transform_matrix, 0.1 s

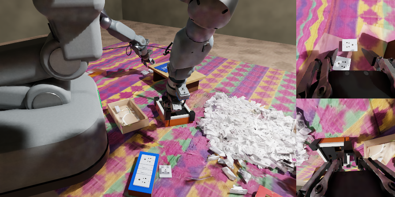R 354 -58 104, 3 37 -93, -100 8 0, 28. L 507 631 55, 44 38 -81, 65 -76 0, 73. Camera -5 -793 663, 28 81 -51, 95 -32 0
right matrix: -0.077 -0.996 0.033 0.354 -0.926 0.084 0.368 -0.058 -0.370 -0.003 -0.929 0.104; gripper: 0.028
left matrix: 0.616 0.652 0.442 0.507 0.528 -0.758 0.383 0.631 0.585 -0.002 -0.811 0.055; gripper: 0.073

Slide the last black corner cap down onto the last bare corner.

right matrix: -0.077 -0.996 0.035 0.358 -0.925 0.084 0.370 -0.054 -0.372 -0.004 -0.928 0.102; gripper: 0.000
left matrix: 0.617 0.652 0.442 0.507 0.528 -0.758 0.382 0.631 0.584 -0.002 -0.812 0.055
